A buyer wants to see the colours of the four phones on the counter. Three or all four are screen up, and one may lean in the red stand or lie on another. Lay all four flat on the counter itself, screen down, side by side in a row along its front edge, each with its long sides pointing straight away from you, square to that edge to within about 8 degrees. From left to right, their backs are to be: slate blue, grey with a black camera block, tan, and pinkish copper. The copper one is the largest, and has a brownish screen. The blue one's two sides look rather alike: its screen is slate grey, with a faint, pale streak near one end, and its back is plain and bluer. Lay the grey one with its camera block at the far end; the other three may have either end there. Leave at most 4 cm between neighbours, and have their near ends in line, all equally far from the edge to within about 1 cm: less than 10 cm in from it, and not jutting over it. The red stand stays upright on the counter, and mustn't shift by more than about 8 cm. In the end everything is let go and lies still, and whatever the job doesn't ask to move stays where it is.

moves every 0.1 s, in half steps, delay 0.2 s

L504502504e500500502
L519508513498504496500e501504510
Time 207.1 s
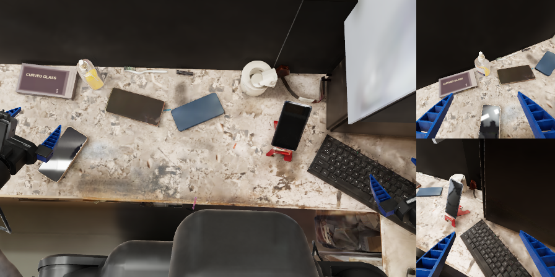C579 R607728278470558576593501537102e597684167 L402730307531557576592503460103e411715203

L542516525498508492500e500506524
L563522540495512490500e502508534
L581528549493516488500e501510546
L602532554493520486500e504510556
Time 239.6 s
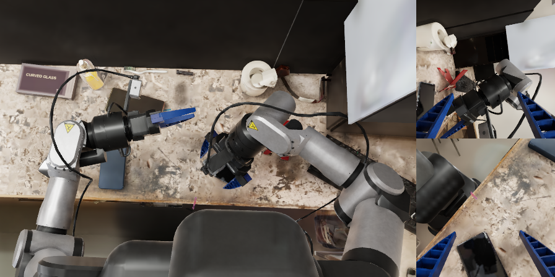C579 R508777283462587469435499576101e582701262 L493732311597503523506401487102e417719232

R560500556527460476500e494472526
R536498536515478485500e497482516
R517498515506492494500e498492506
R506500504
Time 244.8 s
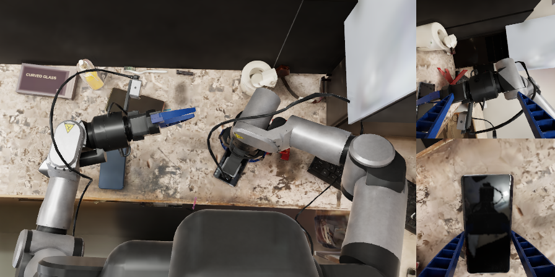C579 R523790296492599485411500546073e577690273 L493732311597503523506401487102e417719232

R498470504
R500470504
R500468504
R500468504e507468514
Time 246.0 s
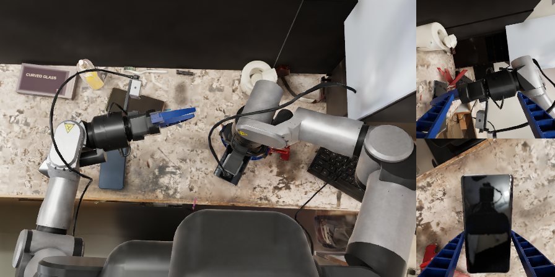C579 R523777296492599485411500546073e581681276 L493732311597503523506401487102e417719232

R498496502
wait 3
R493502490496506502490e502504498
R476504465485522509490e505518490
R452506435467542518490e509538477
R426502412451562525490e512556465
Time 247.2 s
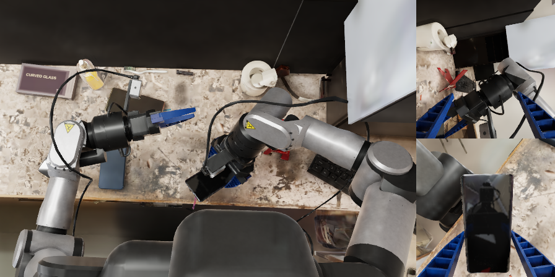C579 R506774276458581459447515584073e584693268 L493732311597503523506401487102e417719232

R434428502402598530490e517568413
R464432534402592530490e512560409
R496442556404582530490e510550411
R522458567414572527490e507538417
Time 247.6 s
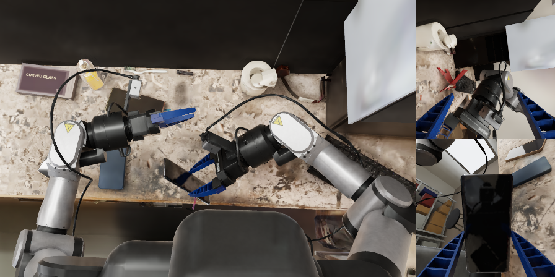C579 R489759272414537464499569572073e587706252 L493732311597503523506401487102e417719232

R538476566429560524490e505528428
R541488552449546521490e504520442
R530498530469526512490e502512464
R513502509488510505490e499504486
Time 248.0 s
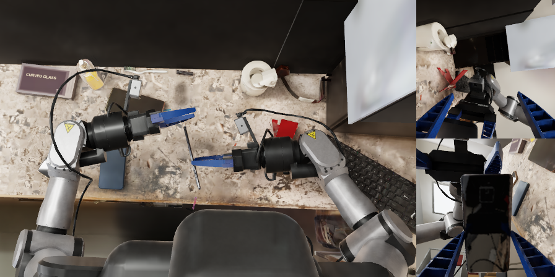C579 R493750285400506498505598520073e589714238 L493732311597503523506401487102e417719232

hold
hold
hold
hold
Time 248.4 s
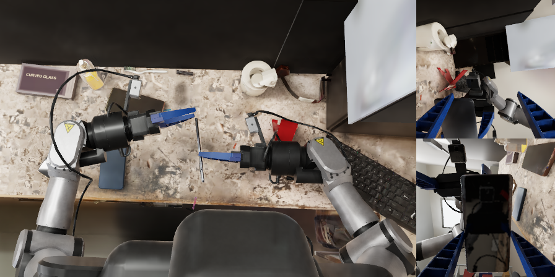C579 R496749288400502506502599510073e589715234 L493732311597503523506401487102e417719231

L493514488500498498500e501504488
L475544459498498494500e502508462
L457576425493496490500e504510436
L448584407493492490500e505508422
L452572409493490490500e505504426
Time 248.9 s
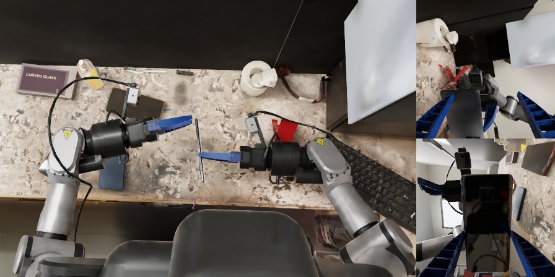C579 R496750288400502506503599510073e589715234 L490737305597500524503401487102e417720227

L468546438496492492500e503500450
L486520473e501500480
L498504494
hold
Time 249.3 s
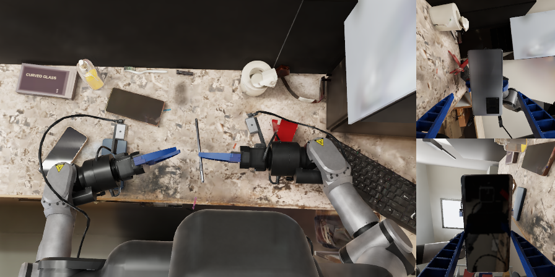C579 R496750288400502506503599510073e589715234 L482749291596495529498401490102e418721215

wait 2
L520498507e498500506
L564492522e497500520
L596490526e494498532
L581492513e496498528
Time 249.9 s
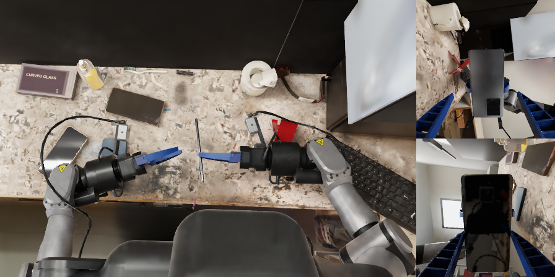C579 R496750288400502506503599510073e589715234 L485750292595495530498400490102e418721215

L538498500e499500514
L506500500
hold
hold
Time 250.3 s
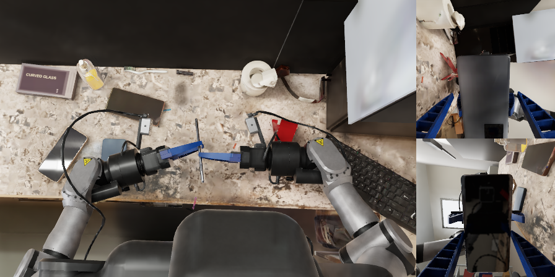C579 R496750288400502506503599510073e589715234 L498748295596495529497401490102e417721219

hold
L498500502500500502460
L500500502500500500460
L500500502500500500465
L500500500500500500480
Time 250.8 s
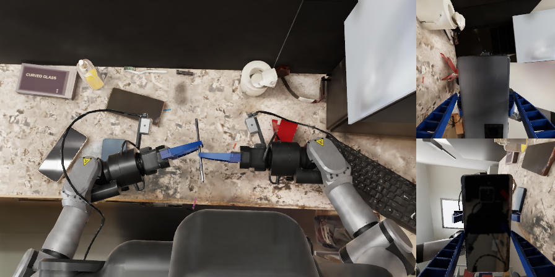C579 R496750288400502506502599510073e589715234 L498748295596495529498401490081e417721219

L500500500500500500480
L500498500500500500480
R500500500500500500530
R500502498500500500530
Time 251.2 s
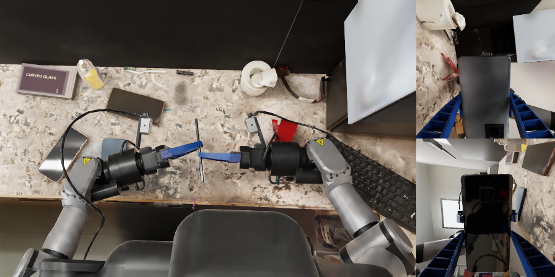C579 R496750288400502506502599510073e589715234 L498748295596495529498401490074e417721219

R500502498500500500522
R500502498500500500505
hold
hold
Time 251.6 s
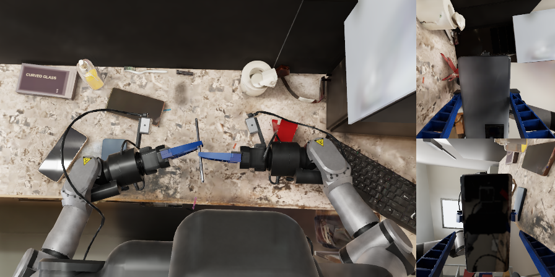C579 R496750288400502506502599510101e589715234 L498748295596495529498401490074e417721219

L496504500506502506490e494498506
L484514499521508521490e479488517
L466526500540518538490e458476531
L442534508559526552490e443462544
L417538515572534566490e431446550
